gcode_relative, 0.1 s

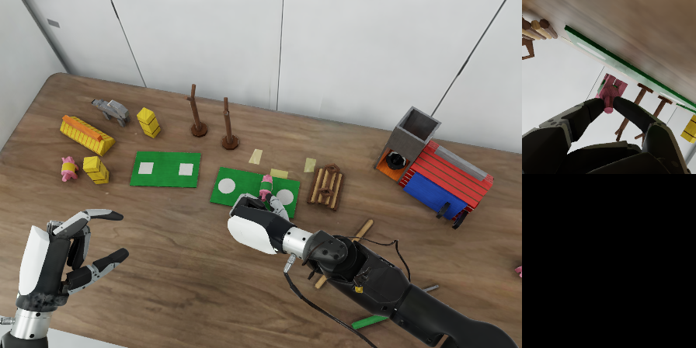R 497 25 47, 97 10 -24, -21 85 -48, 8, tips -6 141 175, -4 169 169, -12 129 110, -34 125 105, -51 127 109. L 313 218 196, 50 -83 -25, 65 17 74, 50, tips 56 120 171, 51 191 164, 41 132 105, 62 129 97, 78 128 96. Camera 169 -42 764, 46 10 -88, 22 -98 0

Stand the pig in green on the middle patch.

T1 G91 G1 X-1.5 Y0.3 Z-4.1 A-0.2 B0.0 C0.2 S0.0
T2 G91 G1 X0.0 Y0.0 Z0.0 A0.0 B0.0 C0.0 S49.5
